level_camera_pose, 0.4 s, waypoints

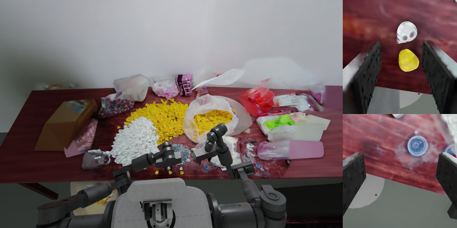R 201 1138 494, 0 100 0, 95 0 32, 61. L -36 1215 480, 1 100 -1, 98 -1 20, 34. Camera 1252, -1 79 62, 100 1 0
R550785373500600500595500532061 L491804370501600499598499520034

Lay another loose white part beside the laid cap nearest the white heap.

R550785373500600500595500532060 L468797371501600500598499521043
